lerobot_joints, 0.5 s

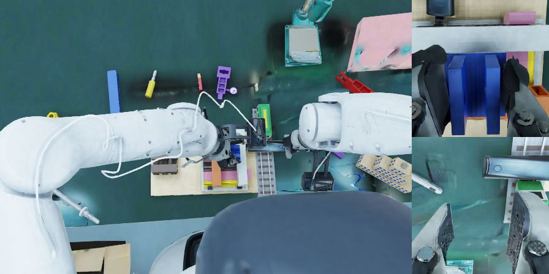R joints 39 -69 -68 -107 -103 -30 -19, 366 -202 141, 1 0 -100, 4 100 0, 40. L joints -17 -78 44 -90 6 -16 -14, 368 -40 138, -3 -50 -86, -100 4 0, 35. Camera 170 52 1050, 26 -2 -97, -7 -100 0
{"right_j1.pos": 39.3, "right_j2.pos": -68.7, "right_j3.pos": -67.9, "right_j4.pos": -106.9, "right_j5.pos": -103.2, "right_j6.pos": -29.5, "right_j7.pos": -18.5, "right_grip.pos": 33, "left_j1.pos": -16.9, "left_j2.pos": -77.8, "left_j3.pos": 44.3, "left_j4.pos": -90.4, "left_j5.pos": 5.6, "left_j6.pos": -15.9, "left_j7.pos": -13.6, "left_grip.pos": 29}

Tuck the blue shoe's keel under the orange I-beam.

{"right_j1.pos": 39.3, "right_j2.pos": -68.7, "right_j3.pos": -67.9, "right_j4.pos": -106.9, "right_j5.pos": -103.2, "right_j6.pos": -29.5, "right_j7.pos": -18.5, "right_grip.pos": 33, "left_j1.pos": -16.0, "left_j2.pos": -78.2, "left_j3.pos": 44.6, "left_j4.pos": -89.6, "left_j5.pos": 6.1, "left_j6.pos": -15.7, "left_j7.pos": -13.2, "left_grip.pos": 24}
